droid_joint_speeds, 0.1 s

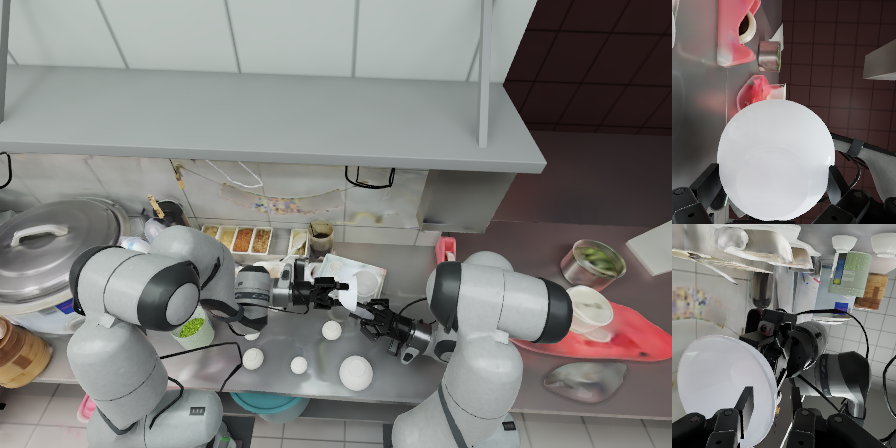R joints 9 13 -24 -164 95 78 -4, 338 -109 208, 31 94 11, -94 32 -12, 35. L joints 7 12 -26 -147 -107 106 68, 381 -84 218, 5 -100 -6, 4 -6 100, 88. Camera -130 -54 1144, 65 1 -76, 4 -100 2

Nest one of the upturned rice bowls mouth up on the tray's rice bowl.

[-0.04, 0.00, 0.03, 0.00, -0.01, -0.01, -0.02, 1.00, 0.00, 0.00, 0.00, 0.00, 0.00, 0.01, 0.00, 0.18]
